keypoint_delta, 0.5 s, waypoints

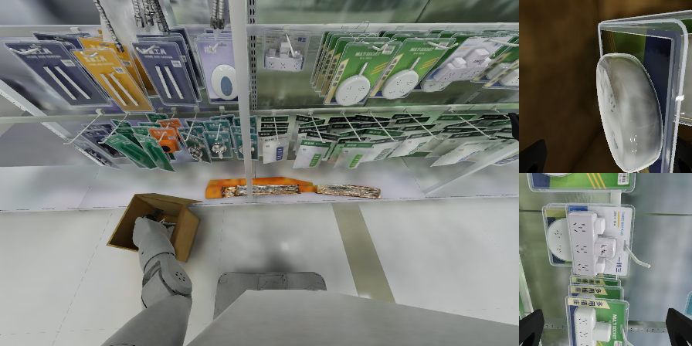R 675 239 364, -5 4 100, 0 -100 4, 89. L -616 981 237, -41 91 7, 90 41 -17, 88. Base. Camera 1164, 0 84 54, 100 0 0

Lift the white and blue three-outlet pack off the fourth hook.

R500500500 L533542494534500494517521498 B500500500
